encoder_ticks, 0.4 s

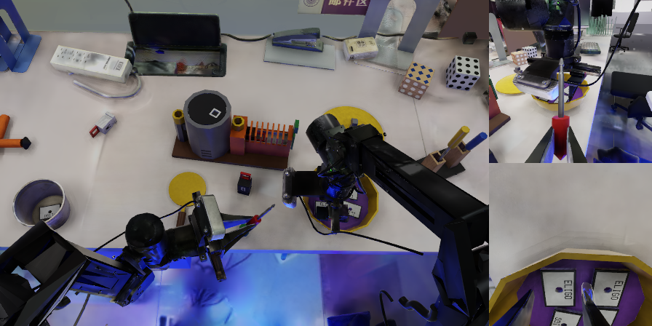R joints 24 108 77 -59 0 -62, 317 -176 43, -1 0 -100, 99 -10 -1, 42. L joints -37 103 23 77 35 4, 252 -12 120, 30 -95 -5, -95 -30 -1, 14. Camera -11 8 840, 47 -2 -88, -2 -100 1
2318,3273,2924,1380,2053,1344,42,1628,3218,2309,2924,2450,2096,14

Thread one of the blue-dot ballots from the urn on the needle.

2319,3284,2918,1394,2053,1343,43,1628,3218,2309,2924,2450,2096,0
